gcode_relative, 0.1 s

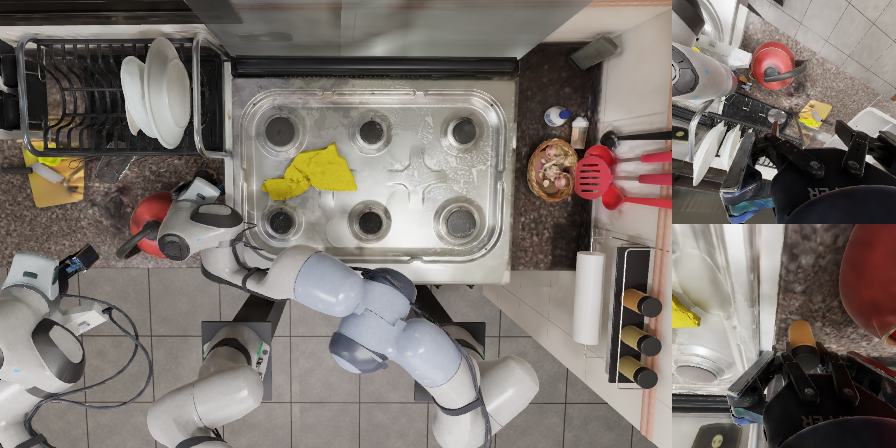R 473 377 37, 39 5 -92, -14 99 0, 43. L 320 562 374, 23 12 -97, -47 88 0, 87. Camera 507 18 1372, -11 0 -99, 0 -100 0

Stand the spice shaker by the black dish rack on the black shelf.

T1 G91 G1 X0.3 Y-0.1 Z-0.4 A0.0 B0.0 C0.0 S3.1
T2 G91 G1 X0.0 Y0.0 Z0.0 A0.0 B0.0 C0.0 S87.9
